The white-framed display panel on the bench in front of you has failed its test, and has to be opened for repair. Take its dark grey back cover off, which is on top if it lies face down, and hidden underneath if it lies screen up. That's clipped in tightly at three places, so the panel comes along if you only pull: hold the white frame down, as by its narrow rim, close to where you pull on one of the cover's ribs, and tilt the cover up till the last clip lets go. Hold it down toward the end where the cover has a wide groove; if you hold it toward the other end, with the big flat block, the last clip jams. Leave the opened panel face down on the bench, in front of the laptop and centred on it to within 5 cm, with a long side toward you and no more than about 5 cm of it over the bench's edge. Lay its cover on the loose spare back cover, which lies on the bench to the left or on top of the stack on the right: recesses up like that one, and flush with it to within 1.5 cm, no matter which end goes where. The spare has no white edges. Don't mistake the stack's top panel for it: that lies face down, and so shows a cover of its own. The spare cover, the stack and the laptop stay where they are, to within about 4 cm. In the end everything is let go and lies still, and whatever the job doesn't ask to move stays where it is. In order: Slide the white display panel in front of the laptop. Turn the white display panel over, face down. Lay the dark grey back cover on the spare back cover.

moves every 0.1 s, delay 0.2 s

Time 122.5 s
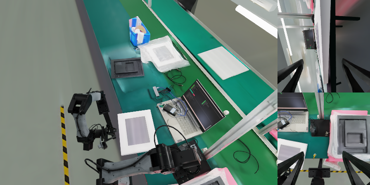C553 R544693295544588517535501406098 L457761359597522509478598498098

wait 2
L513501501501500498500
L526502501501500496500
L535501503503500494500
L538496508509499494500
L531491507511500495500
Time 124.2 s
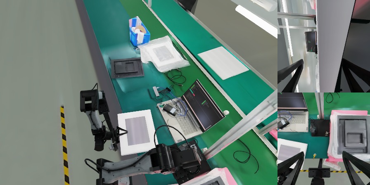C553 R544693295544588517535501406098 L476765357599514507487599494098

L506492506506499501500
L505492505
L505492504
L505492505
L505492505
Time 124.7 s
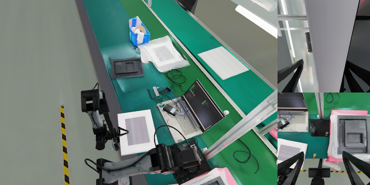C553 R544693295544588517535501406098 L477765358599513508487599501098

L504494503
L502498501
hold
hold
hold
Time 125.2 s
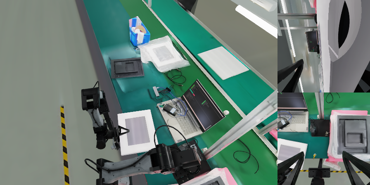C553 R544693295544588517535501406098 L478763359599513509487599501098

hold
hold
L500497499500500499460
L500494500500500497460
L500494500501500497460
L499496502504500498460
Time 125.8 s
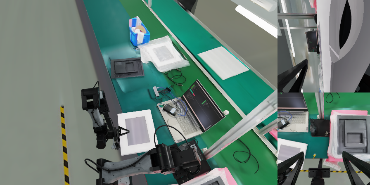C553 R544693295544588517535501406098 L478762358599513508487599498059

L500495503503499497460
L500493502502498496472
L499499501503499499477
L500499501502499499477
L500498500501499499477
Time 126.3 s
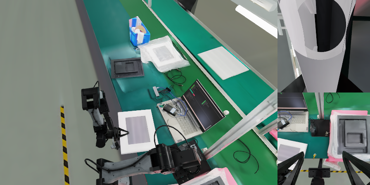C553 R544693295544588517535501406098 L478762358599512508488599499023

hold
hold
L500489500501500498490
L500480500501500496490
L499470501503501495490
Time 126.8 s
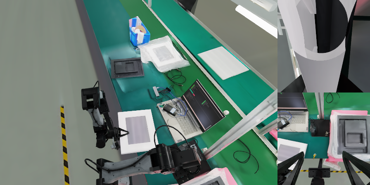C553 R544693295544588517535501406098 L478762359599512508488599499023

L500461501503501494490
L499449504504502494490
L499439510506502492490
L499432517508501491490
L499434518512500492490
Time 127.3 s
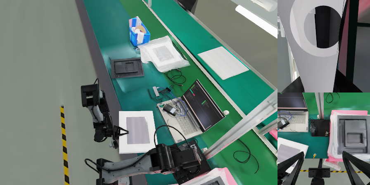C553 R544693295544588517535501406098 L478751357600509497491599492022

L500438515512499494490
L501438510507499495490
L501437505502499496490
L501437502500500497490
L501453499484500498490
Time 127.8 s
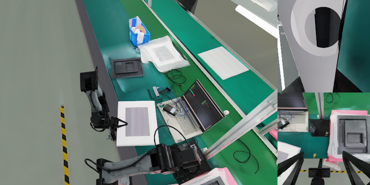C553 R544693295544588517535501406098 L477728362600502496499600505022

L502464495467500498490
L502474492446500498490
L502478492432500498490
L502478492420500498490
L502480492413500499490
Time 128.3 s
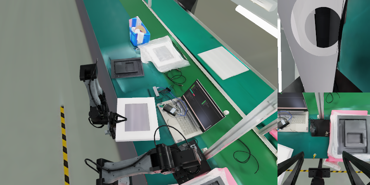C553 R544693295544588517535501406098 L477721364600501497499598478022

L502482492410500499490
L502482491408500499490
L502480491406500498490
L502480490405500498490
L502479490405500498490
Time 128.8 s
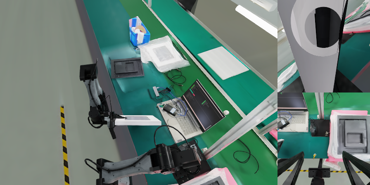C553 R544693295544588517535501406098 L477722364600501499499539408022

L502480490405500499490
L502480490406500499490
L502478491405500498490
L502474491406500497490
L502474491409500498490
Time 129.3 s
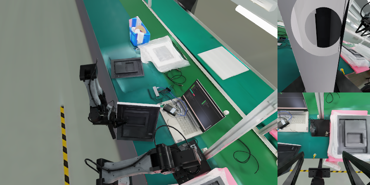C553 R544693295544588517535501406098 L477723364600503500502447416023

L502475491421500498490
L502475491430501498490
L502473490447501497490
L502474490462501497490
L502475491474501498490
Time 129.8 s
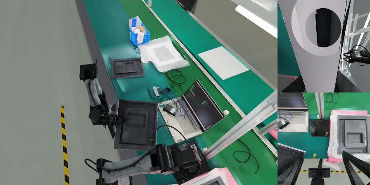C553 R544693295544588517535501406098 L477723364600504500503403475023

L502477491480501498490
L502476491482501498490
L502475491482501498490
L501478492485501498490
L501484495489501499490
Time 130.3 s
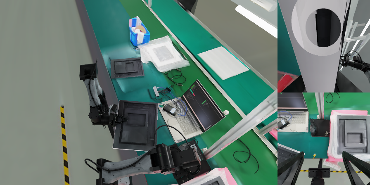C553 R544693295544588517535501406098 L478720363600503499503401488023

L500493497496501499490
L500499498
L500502498
L500504498504501501490
L500504498504501501490
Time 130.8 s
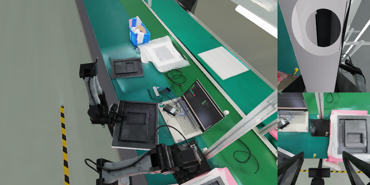C553 R544693295544588517535501406098 L478715362600501499501400501023

L500502498
hold
hold
hold
hold
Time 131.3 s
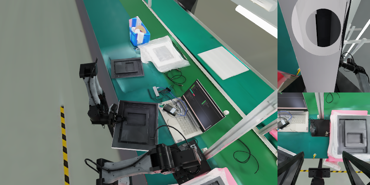C553 R544693295544588517535501406098 L478717362600502498502400497023

hold
L500515501
L499530501499499501490
L498544503502498502490
L497555506506498502490
L496556511504497502490
L495556513506497503490
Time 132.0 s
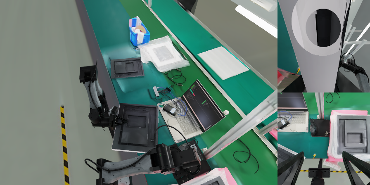C553 R544693295544588517535501406098 L478724360600502498502400503023

L494556515506496503490
L494554516504496502490
L494553518503495501490
L494549519504495501490
L494543520505495501490
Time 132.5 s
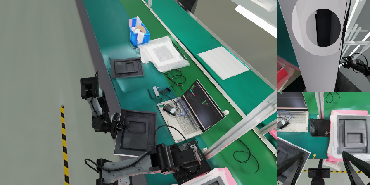C553 R544693295544588517535501406098 L478744359600506499506400501023

L494535519503495500490
L494522517502495499490
L494518515502495498490
L495515514502495498490
L495517515504495498490
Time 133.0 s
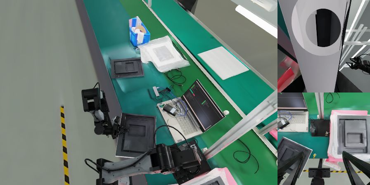C553 R544693295544588517535501406098 L478756360600508499508400501023

L494516518506495498490
L494513518506495498490
L494512518507495499490
L494512518507495499490
L494512518506495498490
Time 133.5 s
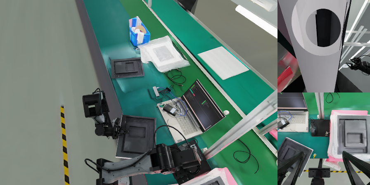C553 R544693295544588517535501406098 L478761360600508499508400503023

L494512518506495498490
L494512519507495499490
L494510519507496499490
L494509519506496499490
L494509520506496499490
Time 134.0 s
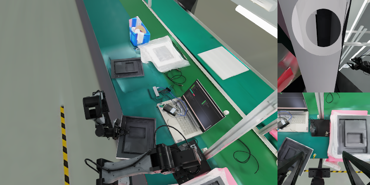C553 R544693295544588517535501406098 L478762359600507500507400502023

L494509519507496500490
L494508519506496499490
L495504518502496499490
L497504515503496499490
L499502511502496499490
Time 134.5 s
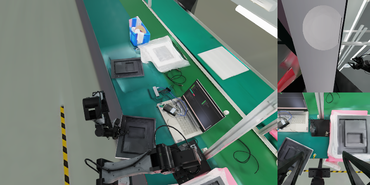C553 R544693295544588517535501406098 L477763361600507500507400500023

L500501510502496499490
L500501510502496499490
L500501510502496500490
L501501509502497500490
L501498506
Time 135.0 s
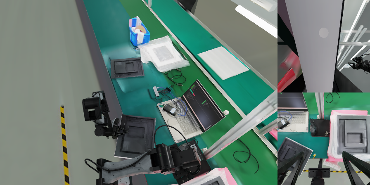C553 R544693295544588517535501406098 L476764362600507501507400500023

L501498504
L501498504
L501498503501498499514
L501498503501498499512
L501498503502499499510
L502501497503502501500
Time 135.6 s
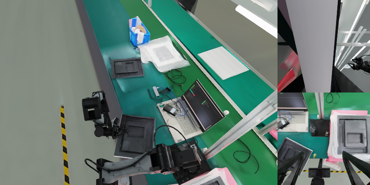C553 R544693295544588517535501406098 L476764364600506504506400501035

L502503495505503502500
L501504494505503502500
L501502493502503502519
L501501493501503501519
L501500493499503501509
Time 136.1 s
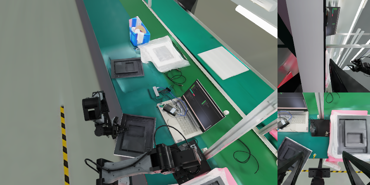C553 R544693295544588517535501406098 L476764365600505506505400498045

L500501492500503501500
L500502493500503501500
L500502494500503501500
L500502495500503501535
L500502496500502501535
